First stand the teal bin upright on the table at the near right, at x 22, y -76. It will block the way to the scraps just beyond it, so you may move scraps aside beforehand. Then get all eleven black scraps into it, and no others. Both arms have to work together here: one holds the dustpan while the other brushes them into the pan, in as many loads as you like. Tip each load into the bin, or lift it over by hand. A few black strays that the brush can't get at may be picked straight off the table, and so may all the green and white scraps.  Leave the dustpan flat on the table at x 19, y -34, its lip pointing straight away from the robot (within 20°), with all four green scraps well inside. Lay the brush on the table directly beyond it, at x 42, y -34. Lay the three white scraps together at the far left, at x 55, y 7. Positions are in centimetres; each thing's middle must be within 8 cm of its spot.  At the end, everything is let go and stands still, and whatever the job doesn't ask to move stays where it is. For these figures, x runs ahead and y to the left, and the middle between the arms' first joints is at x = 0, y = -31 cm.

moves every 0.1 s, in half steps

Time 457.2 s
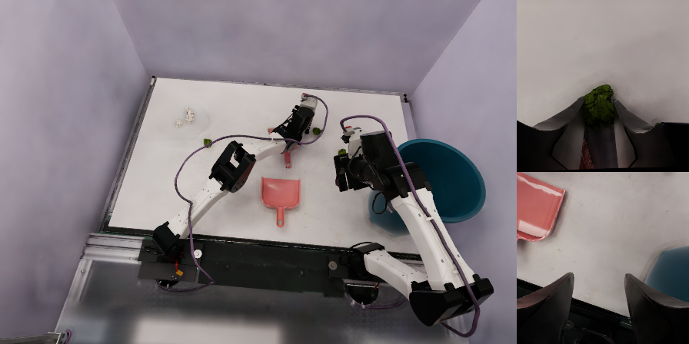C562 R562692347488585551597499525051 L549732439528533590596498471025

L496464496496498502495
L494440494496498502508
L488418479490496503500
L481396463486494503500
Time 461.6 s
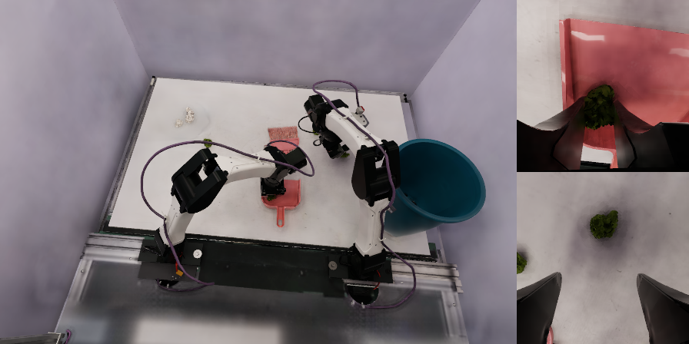C562 R577723395557581516528500404076 L512737351491596525599507511024

R581518504503496490500 L509482491500498494500
R569530511501496490500 L509482491500498494500
R553530508499494490500 L507482493500498494500
R537536505497496490500 L506482496
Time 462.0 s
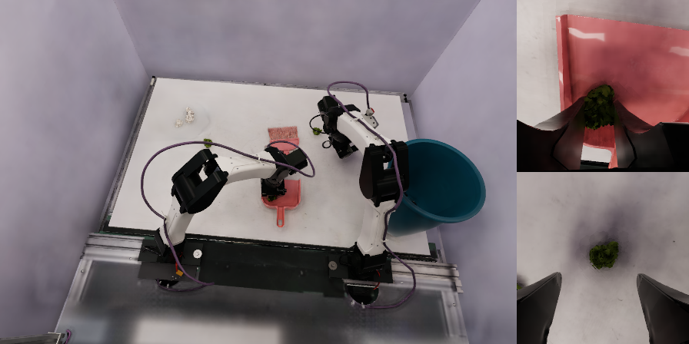C562 R586726398556580519528503404076 L513737351491597525599506511024

R528542498495496490500 L504482498
R521548492493496489500 L504482498
R523552486489498489500 L504482498
R522550480487500489500 L504482498
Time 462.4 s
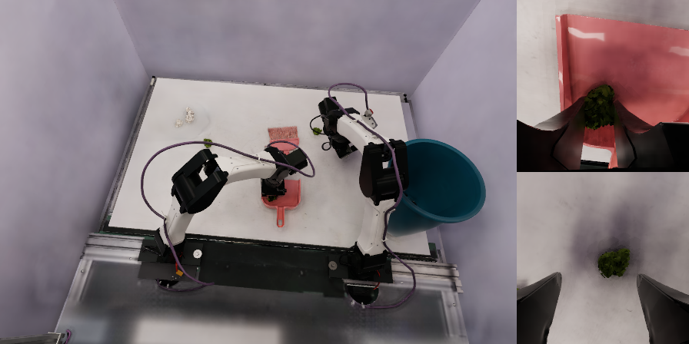C562 R586730401556580522529506405076 L513737351491597524599506512024

R522544478487500489500 L504482498
R524540474487500489500 L504484498
R522538472487500489500 L502488498
R524536470487500489500 L500496498
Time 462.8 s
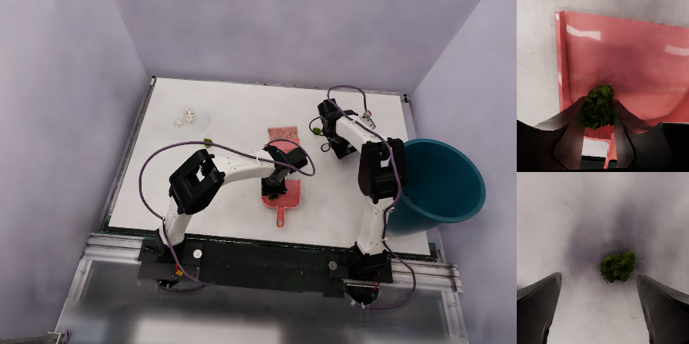C562 R586733402556580522530506405076 L514734351494597525599503512024

R522536470487500489500
R522536468487502489500 L498502498
R522532470487502489500 L498502498
R524528468487502489500 L496502498
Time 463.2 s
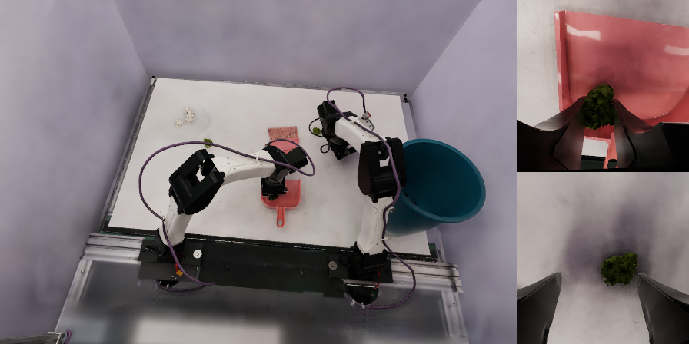C562 R586735403556580523530506405076 L514734351494597525599503512024

R524524468487502489500 L496502498
R523522466487502489500 L498502498
R524520468487502489500 L496502498
R523520466487502489500 L496502498
R523520466487502489500 L496502498
R523520466487502489500
R523520466487502489500 L496502498
R523518466487502489500 L496502498
R523518466485502489500
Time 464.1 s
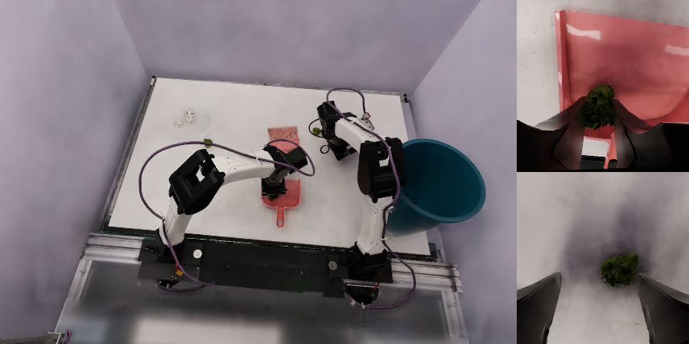C562 R586736403556580523530507405076 L514734351494597525599503512024

R523518466485502489500
R523518466487502489500
R500500500500500500500 L500500500
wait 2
R504502494
R504502494
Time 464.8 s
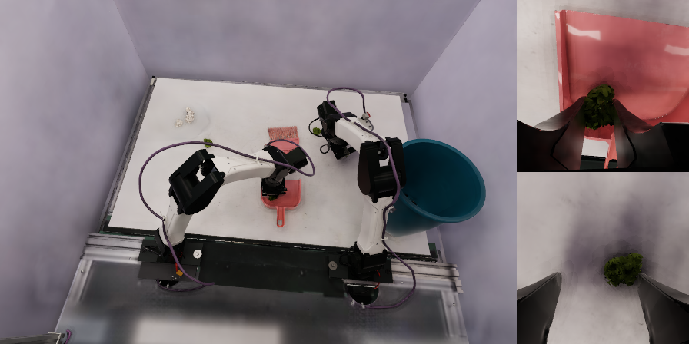C562 R586735404555580524530508405076 L514734351494597525599503512024

R502500498498500500500
R500500500
hold
R504504496
R503506492
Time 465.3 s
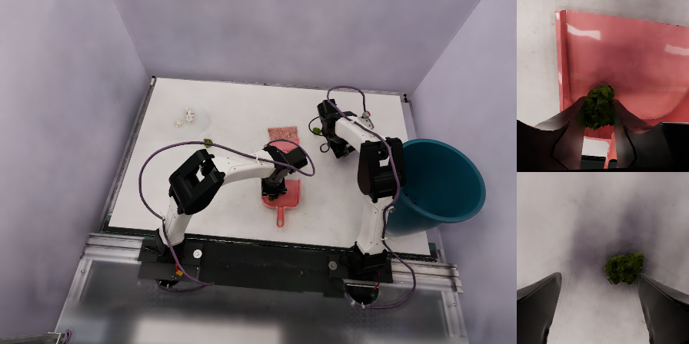C562 R585734405554580525530510405076 L514734351494597525599503512024

R505508490
R505508490
R505508490
R505508490
R505508490
